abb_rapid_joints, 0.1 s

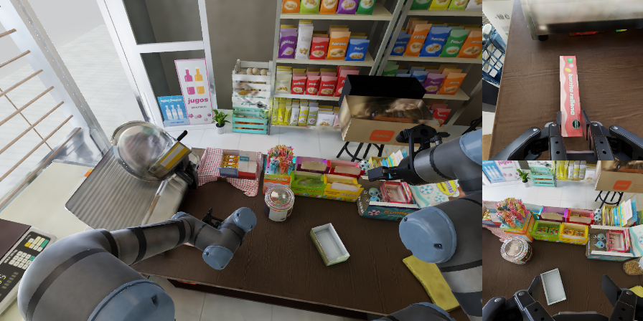R joints -71 -52 -112 -77 83 16, 371 -393 425, 49 3 -87, 0 -100 -3, 88. L joints -117 -98 -132 -48 119 -108, 332 166 42, 10 49 -87, 98 -20 0, 31. Camera -68 0 957, 69 4 -72, 3 -100 -2
T_ROB_R: MoveAbsJ [-71.5,-52.3,-112.1,-76.7,82.5,16.2], vmax, fine, tool0;
T_ROB_R: g_MoveTo 87.6;
T_ROB_L: MoveAbsJ [-116.8,-98.1,-132.1,-48.4,118.8,-107.8], vmax, fine, tool0;
T_ROB_L: g_MoveTo 31.1;

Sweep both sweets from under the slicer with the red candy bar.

T_ROB_L: MoveAbsJ [-110.8,-98.1,-136.0,-43.8,119.0,-106.3], vmax, fine, tool0;
T_ROB_L: g_MoveTo 0.0;
